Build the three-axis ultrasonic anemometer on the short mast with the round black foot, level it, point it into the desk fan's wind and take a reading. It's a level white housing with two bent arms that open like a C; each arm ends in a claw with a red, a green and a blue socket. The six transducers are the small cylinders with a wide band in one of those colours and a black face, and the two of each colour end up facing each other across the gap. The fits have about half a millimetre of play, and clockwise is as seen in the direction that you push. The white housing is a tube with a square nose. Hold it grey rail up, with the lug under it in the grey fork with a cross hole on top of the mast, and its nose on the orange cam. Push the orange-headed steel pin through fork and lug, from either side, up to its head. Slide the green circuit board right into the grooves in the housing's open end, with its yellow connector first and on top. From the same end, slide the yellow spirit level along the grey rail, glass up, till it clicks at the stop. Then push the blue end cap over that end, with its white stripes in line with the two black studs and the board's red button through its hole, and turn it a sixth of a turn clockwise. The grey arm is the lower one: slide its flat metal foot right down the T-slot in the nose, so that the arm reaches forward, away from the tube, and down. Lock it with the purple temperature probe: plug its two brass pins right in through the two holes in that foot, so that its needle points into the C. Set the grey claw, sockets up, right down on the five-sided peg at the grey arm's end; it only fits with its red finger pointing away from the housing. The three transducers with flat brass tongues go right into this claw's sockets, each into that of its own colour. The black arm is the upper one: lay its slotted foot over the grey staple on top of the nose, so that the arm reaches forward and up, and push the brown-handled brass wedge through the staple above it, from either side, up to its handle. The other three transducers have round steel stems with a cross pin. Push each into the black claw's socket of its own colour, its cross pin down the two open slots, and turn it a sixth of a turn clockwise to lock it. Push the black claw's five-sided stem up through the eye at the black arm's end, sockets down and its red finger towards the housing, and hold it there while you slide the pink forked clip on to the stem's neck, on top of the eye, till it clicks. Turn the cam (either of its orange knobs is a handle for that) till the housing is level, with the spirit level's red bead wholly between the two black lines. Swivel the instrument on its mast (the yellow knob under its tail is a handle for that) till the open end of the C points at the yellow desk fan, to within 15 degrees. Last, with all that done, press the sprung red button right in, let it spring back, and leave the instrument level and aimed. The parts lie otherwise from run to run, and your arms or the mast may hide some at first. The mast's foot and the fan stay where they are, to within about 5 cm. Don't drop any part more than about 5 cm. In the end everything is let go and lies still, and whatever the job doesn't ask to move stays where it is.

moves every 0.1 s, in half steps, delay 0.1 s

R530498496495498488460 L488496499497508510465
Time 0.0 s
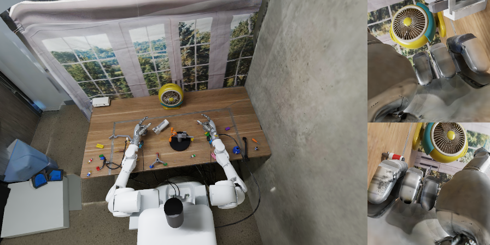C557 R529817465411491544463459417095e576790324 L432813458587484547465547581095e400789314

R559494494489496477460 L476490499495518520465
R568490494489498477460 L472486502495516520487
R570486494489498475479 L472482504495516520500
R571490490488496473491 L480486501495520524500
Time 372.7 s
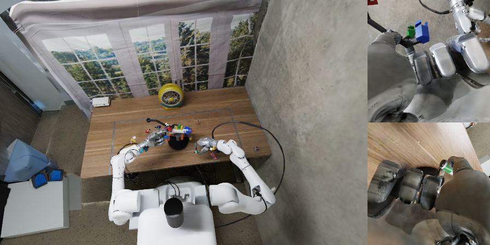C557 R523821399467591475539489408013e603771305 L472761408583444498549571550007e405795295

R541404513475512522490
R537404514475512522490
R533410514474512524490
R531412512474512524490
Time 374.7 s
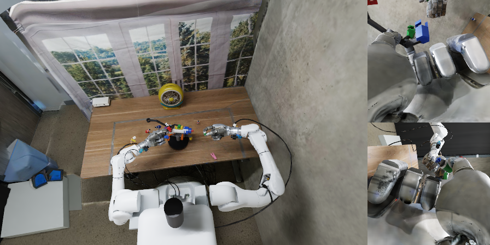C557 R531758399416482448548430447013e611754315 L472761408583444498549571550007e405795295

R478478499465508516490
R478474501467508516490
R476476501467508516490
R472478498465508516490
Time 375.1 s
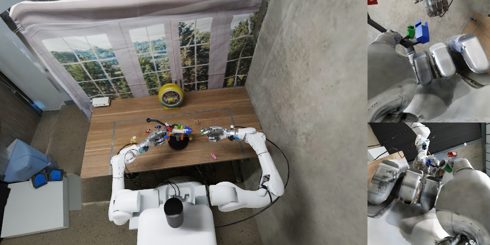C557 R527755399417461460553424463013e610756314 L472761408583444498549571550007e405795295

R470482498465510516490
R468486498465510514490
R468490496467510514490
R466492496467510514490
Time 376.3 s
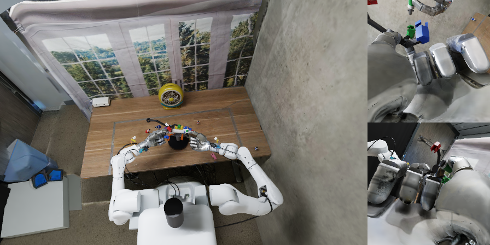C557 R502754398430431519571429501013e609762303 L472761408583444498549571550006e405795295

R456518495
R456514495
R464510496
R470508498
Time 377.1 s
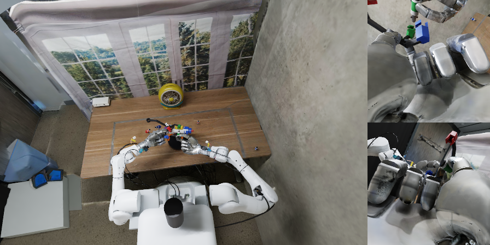C557 R490760397431431521571430503013e605768305 L472761408583444498549571550006e405795295

R497498514
R501498518
R501498514
R500496506
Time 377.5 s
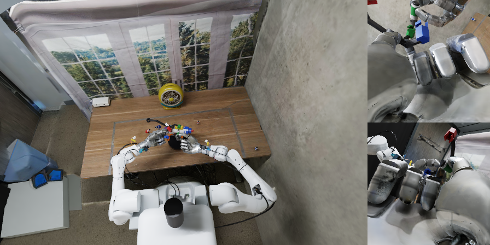C557 R489760399431431521571430502013e604769307 L472761408583444498549571550006e405795295

hold
hold
hold
R500498502506500496490
R500500504511500491490
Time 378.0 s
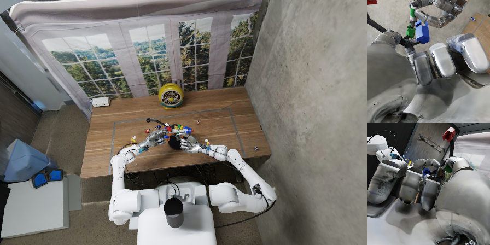C557 R489760399431431521571429502013e604769308 L472761408583444498549571550006e405795295

R500498504506500492490
R502496504
R502494506
R502496506
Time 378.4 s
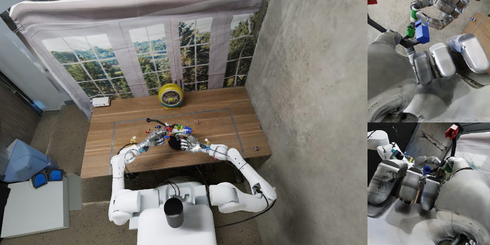C557 R489760400428433519568427500013e605768309 L472761408583444498549571550006e405795295

R502498506
R502500504
R502500504
R500500504
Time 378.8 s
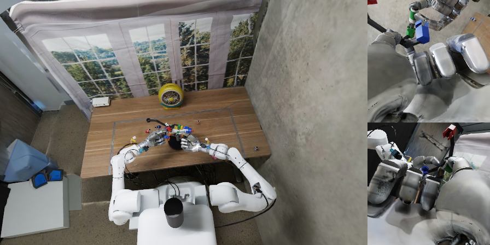C557 R489760401428433518568427500013e605768309 L472761408583444498549571550006e405795295

R501498510
R501500514
R501500514
R502500508
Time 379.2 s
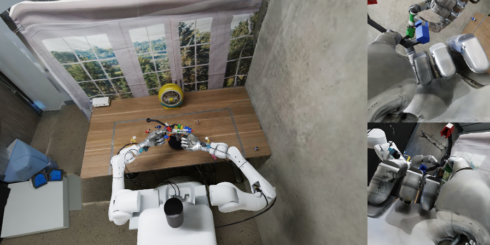C557 R490760403428433518568427500013e604768311 L472761408583444498549571550006e405795295

R502500506
R500500504
R500498504
R500498504
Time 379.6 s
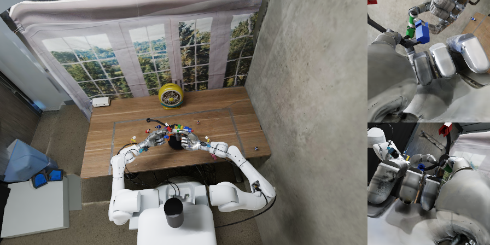C557 R490760404428433518568427500013e604769312 L472761408583444498549571550006e405795295

R502500504
R500500504
R500500504
R500500504
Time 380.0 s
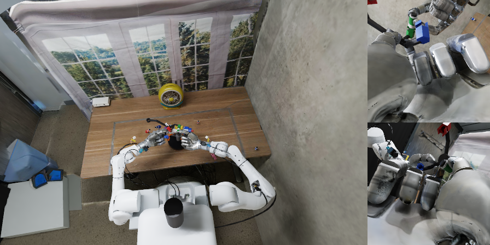C557 R490760404428433518568427500013e604769312 L472761408583444498549571550006e405795295

R500500504
hold
hold
hold
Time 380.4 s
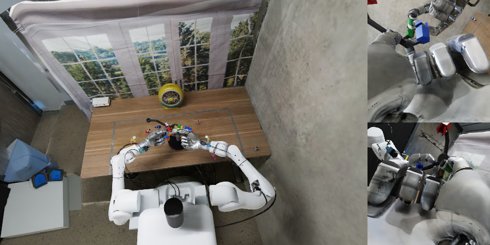C557 R490760405428433518568427500013e603770313 L472761408583444498549571550006e405795295

hold
R500500502503500516490
R500500502506500532490
R498502502504500540490
R498502502504500538490
R498500502504500538490
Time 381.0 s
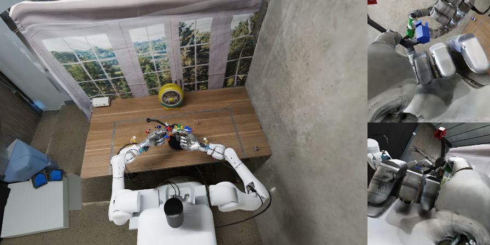C557 R490760405443419515582442497013e597778312 L472761408583444498549571550006e405795295

R498500502504500540490
R498500502504500540490
R498500504504500538490
R498500504504500538490
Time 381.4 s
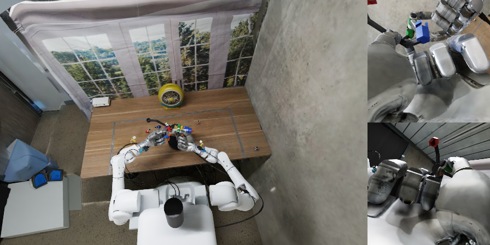C557 R490760405467406512594466496013e586787312 L472761408583444498549571550006e405795295

R498500504504500538490
R496498504504500540490
R496498504504500540490
R496498504504500538490
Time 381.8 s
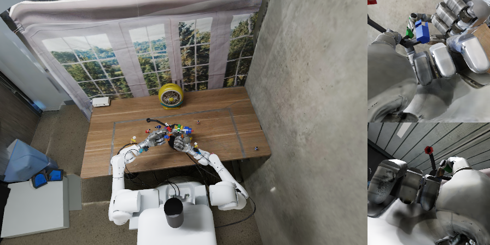C557 R490760405493401509600493496013e574793315 L472761408583444498549571550006e405795295

R496498504504502538490
R496498504502502530490
R496498504503500524490
R498498502503500520490
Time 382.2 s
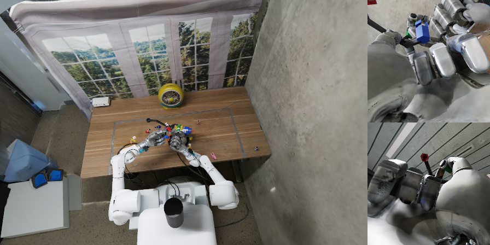C557 R489760405517402507598517495013e562796319 L472761408583444498549571550006e405795295

R498498502503500520490
R498498502501500516490
R498498502501500510490
hold
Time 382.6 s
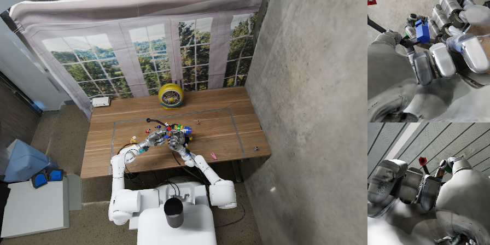C557 R489760405529404506596528496013e556797322 L472761408583444498549571550006e405795295

hold
hold
hold
R500500500500502500514
R500500500500500502513
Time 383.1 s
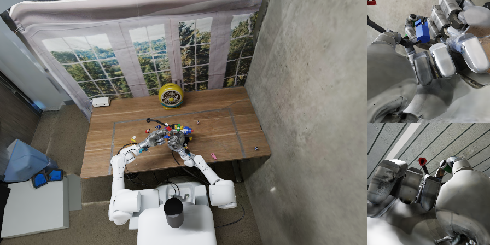C557 R489760405530405506595529496013e555797323 L472761408583444498549571550006e405795295

R500500500500500502511
hold
hold
hold
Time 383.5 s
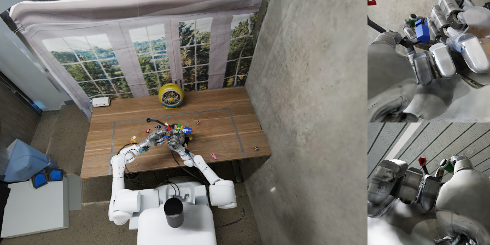C557 R489760405530405505595530495021e554797323 L472761408583444498549571550006e405795295

hold
R498514500
R492526498
R486540499
R484546499
R502526496507502484500
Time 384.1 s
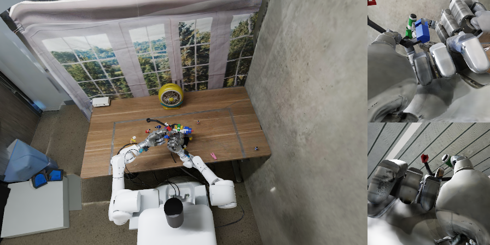C557 R488766404531405505595531495021e553796324 L472761408583444498549571550006e405795295

R520500493516502469500
R540488494520504463505
R546488497520506463505
R544492495520506465500
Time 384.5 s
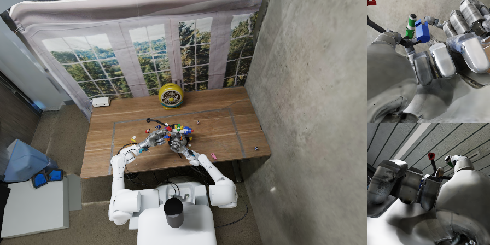C557 R490767403512401495599512497024e562794326 L472761408583444498549571550006e405795295

R544494497522506465500
R542494499522506465500
R542492499524506465500
R542492501524508465500
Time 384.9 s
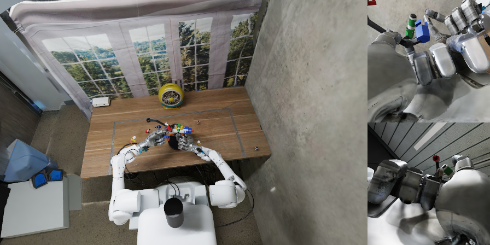C557 R497766401488403481599489494025e576789326 L472761408583444498549571550006e405795295

R542494503524508465500
R542496501526508466500
R540500502526508466500
R540498504528508468500
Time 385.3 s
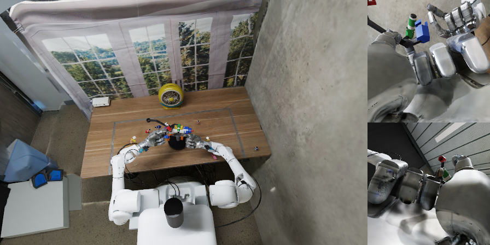C557 R504767400465412467594467487025e587782326 L472761408583444498549571550006e405795295

R540500504528508468500
R540500504528508470500
R540502504528508470500
R538504506530506470500
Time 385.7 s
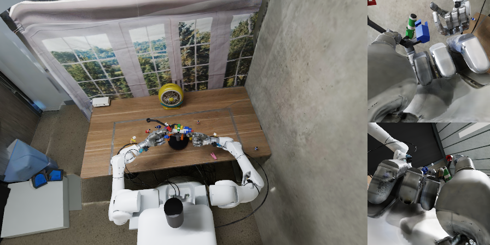C557 R510768400445430455584451475025e595774326 L472761408583444498549571550006e405795295

R538506506530506470500
R536504508530508472500
R536506508530508472500
R534512506530506472500
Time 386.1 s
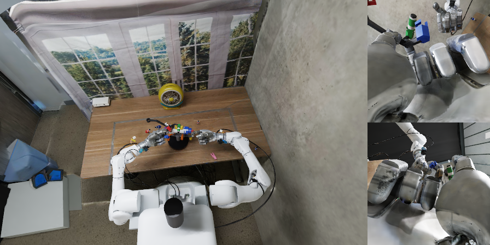C557 R517771401431452445571441461025e601767325 L472761408583444498549571550006e405795295

R534512508532506472500
R533512510532506472500
R533514510532506472500e527456490
R529514510530506476500e523460489
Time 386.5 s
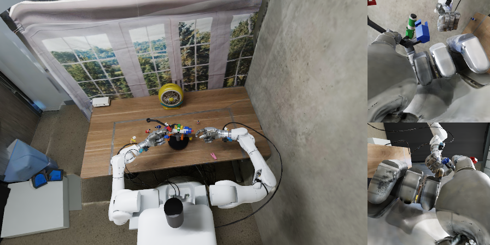C557 R523774402422479441558439446025e606760324 L472761408583444498549571550006e405795295

R525514510525504480500
R520514507519502483500
R512504505513502491500
R510500505510502493500
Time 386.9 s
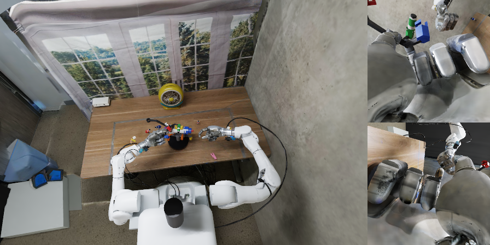C557 R527778404419498441549441436025e609755322 L472761408583444498549571550006e405795295

R510504505513502491500
R511504509515502491500
R512504507513502491500e500504494
R514506507513502491500
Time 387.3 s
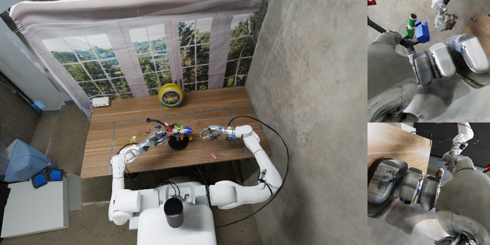C557 R529780405419508442544443431025e609754321 L472761408583444498549571550006e405795295

R508498506510502495500
R504496504
R502494502
R502496502
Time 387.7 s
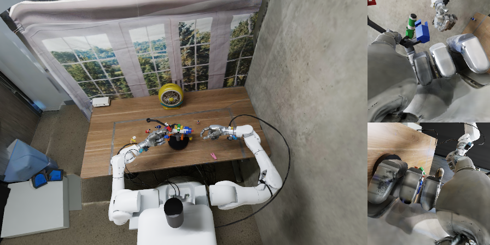C557 R530780405419513443542445428025e610754320 L472761408583444498549571550006e405795295

R502494502
R502494502
R502496502
hold
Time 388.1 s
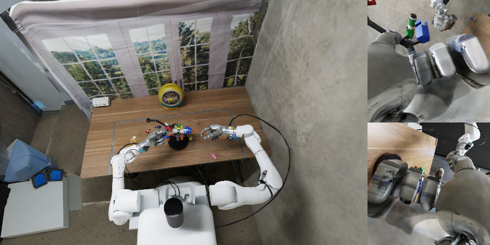C557 R530780405419514443542445427025e610754320 L472761408583444498549571550006e405795295

hold
R510510507513500491500
R519520513525500480500
R525526516532502476500
R523526515532500476500
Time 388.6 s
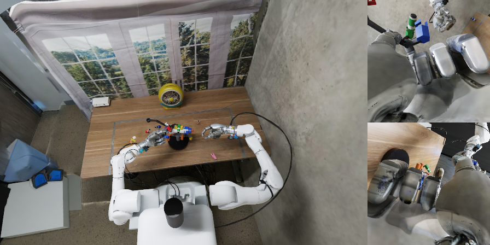C557 R532783407421528446537451421025e610753320 L472761408583444498549571550006e405795295

R521530513530500476500e497514486
R521530515532498476500e495524486
R517526519533498480500
R517528521531498478500
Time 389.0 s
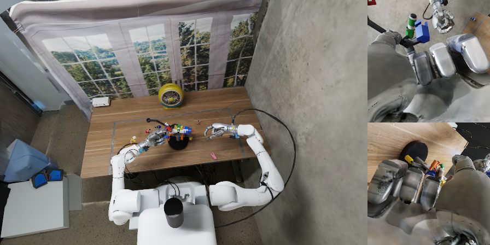C557 R537789411428553455530464411025e610754317 L472761408583444498549571550006e405795295

R515532521531496478500
R515532521531496478500e494520494
R513532523529494478500e490526495
R511532525529494478500
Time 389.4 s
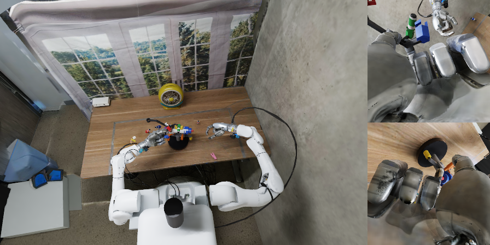C557 R541796415440573467527480406025e610755316 L472761408583444498549571550006e405795295

R508530531531494478500
R506534528530492476500
R500538526528490476500
R498538528528488476500
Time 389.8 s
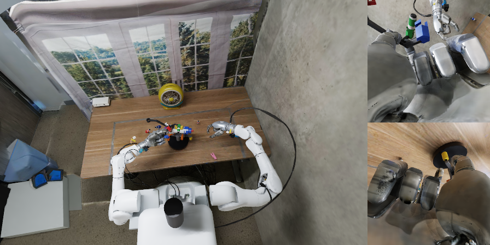C557 R544802422456588483530497405025e609757317 L472761408583444498549571550006e405795295

R496538532528488476500e487520517
R496536534526488476500e487520519
R492536538526486476500
R490536539524486473500
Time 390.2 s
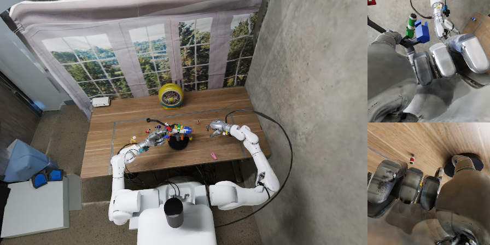C557 R544809429474597499538509408025e607760320 L472761408583444498549571550006e405795295

R485536543522486473500
R483534545522484473500
R479532549520482471500
R477532551520484471500
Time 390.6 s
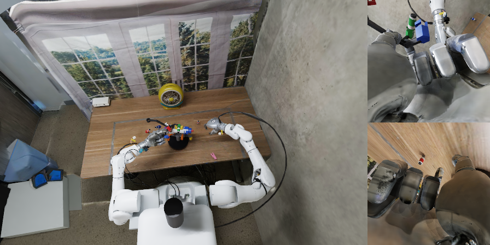C557 R544816438494599514550515414025e604762326 L472761408583444498549571550006e405795295

R469528554518482471500
R465530554516482469500
R460526560514482469500
R456522561512482469500
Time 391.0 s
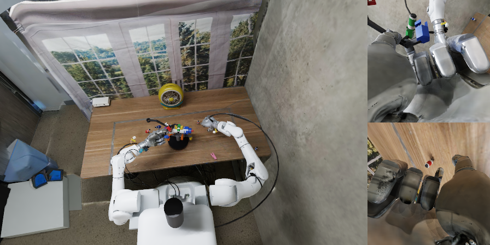C557 R540822449514595527562512423025e598765337 L472761408583444498549571550006e405795295

R452518563508484470500
R450516563508484472500
R459510548505488480500
R459508542501494490500
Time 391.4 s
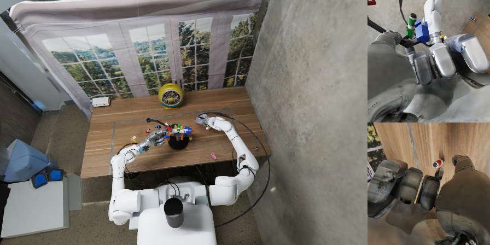C557 R534826461530589535571504430025e588765349 L472761408583444498549571550006e405795295

R465508542
R466506540500498498500
R470506532
R476506525
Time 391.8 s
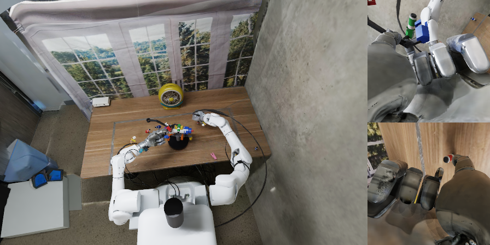C557 R528827469532588536572502431025e580763357 L472761408583444498549571550006e405795295

R481506517
R485504513500498498500
R492510507
R496516504
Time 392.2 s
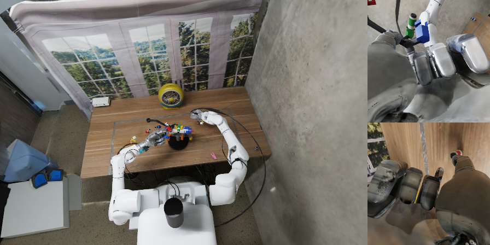C557 R525827473532587536573502431025e576762360 L472761408583444498549571550006e405795295

R500520500
R500520502
R500516502
R498510500
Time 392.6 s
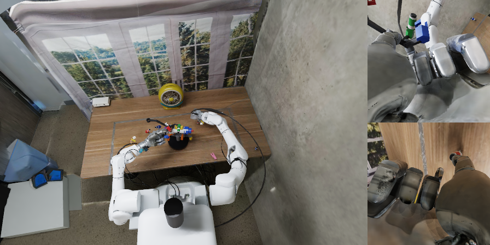C557 R526830474532587536573502431025e575762361 L472761408583444498549571550006e405795295

R498504500
R496502500
R498504498
R498504498
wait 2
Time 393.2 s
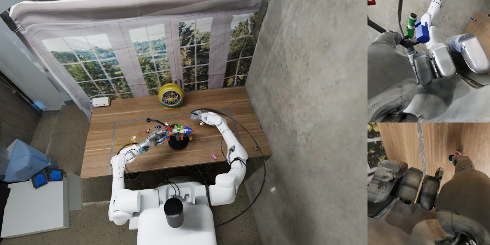C557 R526831473532587536573501432025e575762361 L472761408583444498549571550006e405795295

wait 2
R502518504500494498500
R504532506500490498500
R506536502498490498500
R504526502498494500500
